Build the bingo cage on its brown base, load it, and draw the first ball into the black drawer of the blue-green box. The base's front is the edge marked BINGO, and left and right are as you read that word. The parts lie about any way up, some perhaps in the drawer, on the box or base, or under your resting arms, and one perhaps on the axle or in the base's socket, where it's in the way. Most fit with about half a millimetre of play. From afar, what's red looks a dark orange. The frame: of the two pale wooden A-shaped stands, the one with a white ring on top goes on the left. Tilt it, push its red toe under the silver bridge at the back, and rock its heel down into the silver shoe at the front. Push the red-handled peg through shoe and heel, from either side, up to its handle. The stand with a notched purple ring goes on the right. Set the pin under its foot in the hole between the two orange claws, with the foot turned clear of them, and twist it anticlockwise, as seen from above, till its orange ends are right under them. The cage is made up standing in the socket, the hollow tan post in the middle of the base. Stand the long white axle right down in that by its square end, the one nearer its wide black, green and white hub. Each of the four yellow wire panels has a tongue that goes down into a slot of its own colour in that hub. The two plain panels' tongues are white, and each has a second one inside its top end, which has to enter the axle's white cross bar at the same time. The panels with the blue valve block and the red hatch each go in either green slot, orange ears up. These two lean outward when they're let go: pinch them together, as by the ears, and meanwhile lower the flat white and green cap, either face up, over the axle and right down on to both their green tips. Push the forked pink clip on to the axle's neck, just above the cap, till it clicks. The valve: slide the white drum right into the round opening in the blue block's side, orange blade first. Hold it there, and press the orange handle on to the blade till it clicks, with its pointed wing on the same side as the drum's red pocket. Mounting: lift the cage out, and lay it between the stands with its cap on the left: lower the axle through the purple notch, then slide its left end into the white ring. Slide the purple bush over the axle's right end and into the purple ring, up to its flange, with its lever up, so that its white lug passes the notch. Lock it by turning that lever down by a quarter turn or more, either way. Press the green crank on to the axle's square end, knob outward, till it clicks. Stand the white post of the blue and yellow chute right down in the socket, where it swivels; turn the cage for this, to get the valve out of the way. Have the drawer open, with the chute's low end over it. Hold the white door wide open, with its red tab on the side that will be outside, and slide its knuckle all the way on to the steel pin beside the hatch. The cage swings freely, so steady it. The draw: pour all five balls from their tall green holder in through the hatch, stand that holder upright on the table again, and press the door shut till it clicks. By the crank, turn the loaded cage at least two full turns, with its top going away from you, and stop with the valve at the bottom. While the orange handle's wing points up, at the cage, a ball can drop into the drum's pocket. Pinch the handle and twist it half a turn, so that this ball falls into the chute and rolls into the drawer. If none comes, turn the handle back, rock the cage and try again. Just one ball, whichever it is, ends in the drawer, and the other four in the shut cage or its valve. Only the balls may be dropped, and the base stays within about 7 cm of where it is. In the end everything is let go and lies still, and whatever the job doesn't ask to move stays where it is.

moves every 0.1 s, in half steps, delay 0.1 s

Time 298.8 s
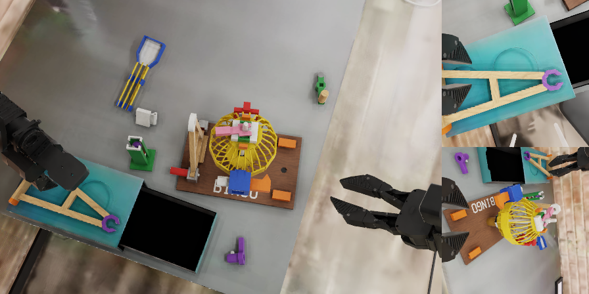C571 R554709303430557543553500585034e639615223 L419725315495600503438500422029e387631246

L500508500500500500505
L499514502499500502505
L498516499
L498516501
L498514499
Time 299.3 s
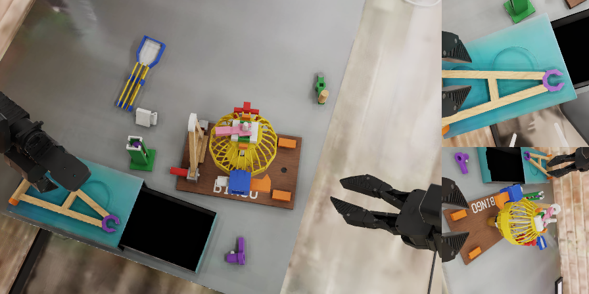C571 R554709303430557543553500585034e639615223 L419727315495600503438499421034e388632247

L498512499498500501500
L498512501
L499512502
L500510500
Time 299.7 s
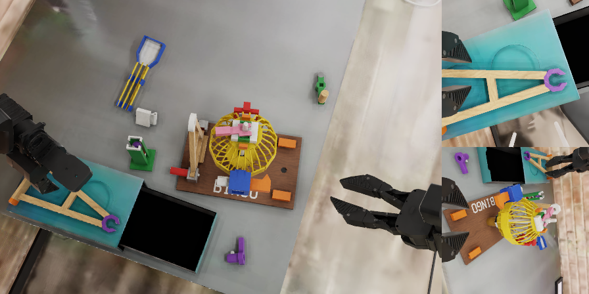C571 R554709303430557543553500585034e639615223 L419730315494600502438498421034e388632248

L499508502
L499508502
L499506502
L498506501
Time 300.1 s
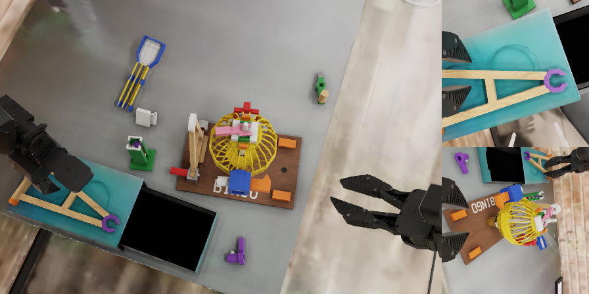C571 R554709303430557543553500585034e639615223 L419731315494600502438498421034e389632248

L498508501
L498508499
L500508500
L499508502
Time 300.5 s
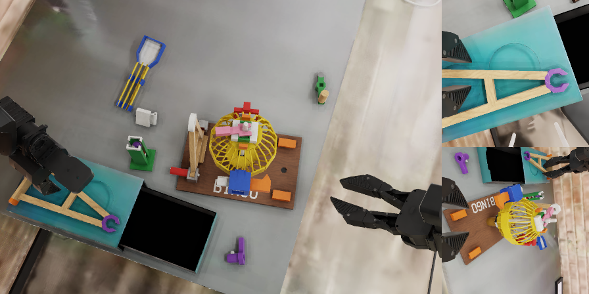C571 R554709303430557543553500585034e639615223 L419732315494600502438498421034e389632249

L498510501
L498510501
L500508500
L500506500
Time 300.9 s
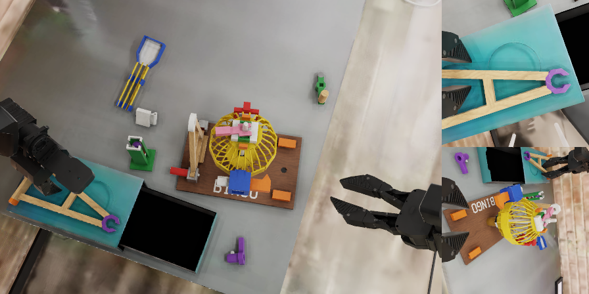C571 R554709303430557543553500585034e639615223 L418734316494600502438498421034e389633249

hold
hold
hold
hold
L500500500500500500466
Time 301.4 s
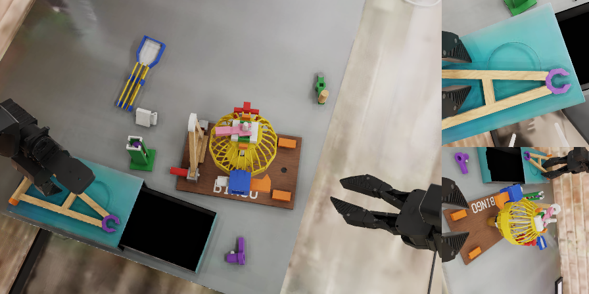C571 R554709303430557543553500585034e639615223 L418734316494600502438498421034e389633249

L500500500500500500466
L500500500500500500475
L500500500500500500488
L500500500500500500488
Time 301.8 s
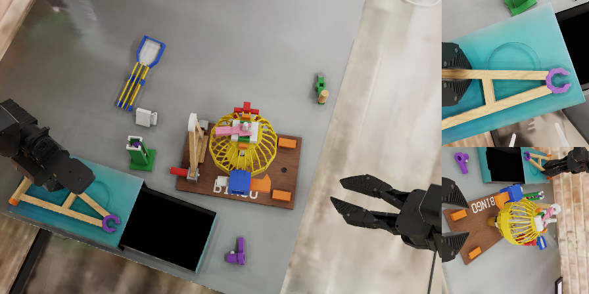C571 R554709303430557543553500585034e639615223 L418734316494600502438498421012e389633249

L500500500500500500488
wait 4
L499488502e499496496
L499464502e495492488
L500454500e494490486
L503472503e496494491
L501490502
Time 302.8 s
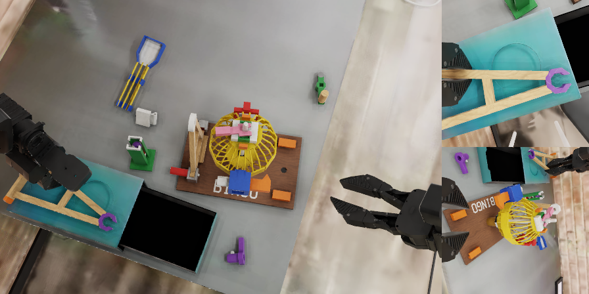C571 R554709303430557543553500585034e639615223 L418729316494600502438498421012e388632248

L502498501
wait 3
L513490512504500499490e501496502
L547464540514498494490e508486508
L595428576527498487490e518472517
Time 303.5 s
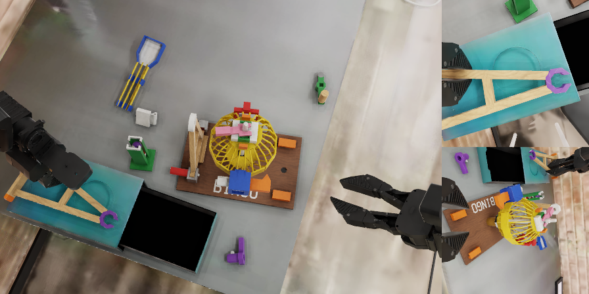C571 R554709303430557543553500585034e639615223 L420727317495600504439500421012e389631248

L638390602536498481490e527460524
L668360604544498477490e534452528
L688340593547500473490e541446526
L697330568545502473490e547442525
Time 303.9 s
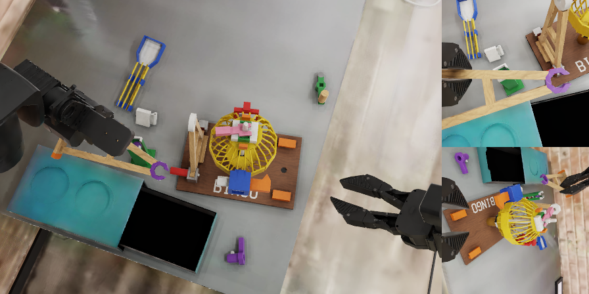C571 R554709303430557543553500585034e639615223 L449704337509595530444530423012e395623253

L692332540542502474490e550442522
L677344511539504480490e549446518
L655366488534506482490e546452513
L625392476527506487490e539460509
